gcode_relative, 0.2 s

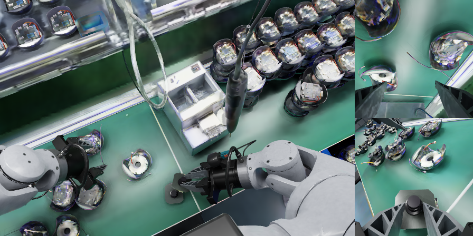R 179 -79 59, 33 79 -52, 67 -58 -46, 21. L 329 94 93, 16 -46 -88, 97 23 5, 61. Camera 94 -15 802, 32 -15 -94, -43 -90 0

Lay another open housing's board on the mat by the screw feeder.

T1 G91 G1 X-2.6 Y-6.1 Z-5.5 A-3.7 B-2.8 C1.3 S8.4
T2 G91 G1 X11.8 Y2.4 Z-3.5 A4.4 B1.3 C-0.4 S61.9
